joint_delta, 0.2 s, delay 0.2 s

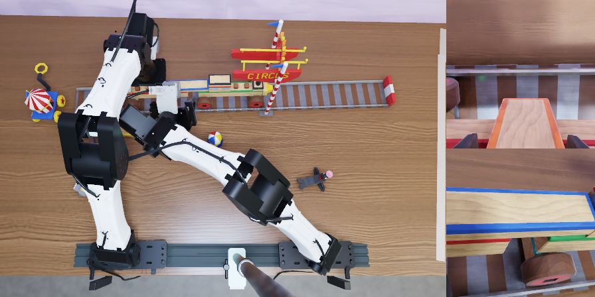R joints 56 138 112 -41 56 43, 407 115 119, 82 -27 -51, -13 -95 29, 70. L joints -7 128 107 -57 -2 -7, 484 205 98, 23 0 -97, 2 -100 0, 48. Camera 40 21 912, 28 -2 -96, 0 -100 2

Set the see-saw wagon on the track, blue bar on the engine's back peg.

R500500500500500500501 L499486493504502494501
